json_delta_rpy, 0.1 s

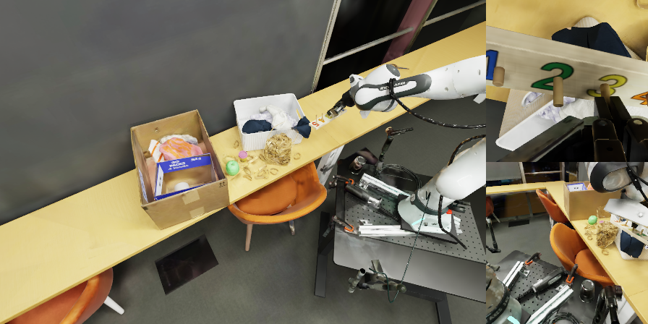R 476 -318 289, 47 -13 -87, 32 95 3, 7. Camera 620 712 1151, 17 -57 -81, -96 -29 0

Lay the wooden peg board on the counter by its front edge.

{"arm": {"position": {"x": -6.8, "y": -11.1, "z": -6.4}, "rotation": {"roll": -0.1, "pitch": -0.2, "yaw": -0.1}, "grip": 0.00}}
